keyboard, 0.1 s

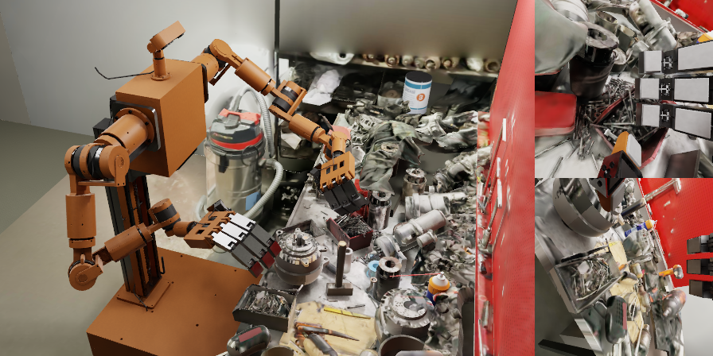R -40 1072 1202, 60 80 4, -3 -3 100, 114, tips -129 -32 147, -226 -161 109, -205 -195 105, -177 -220 91. L 271 1190 1549, 47 88 6, 58 -25 -77, 25, tips -134 66 122, -123 95 121, -98 121 121, -75 145 110. Camera 1281, 0 56 83, 100 0 0

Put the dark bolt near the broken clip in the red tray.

L> a12 r12 w15 k1 q1 z7 thumb 0 -2 2 index -6 6 3 middle -6 7 3 ring -6 7 3
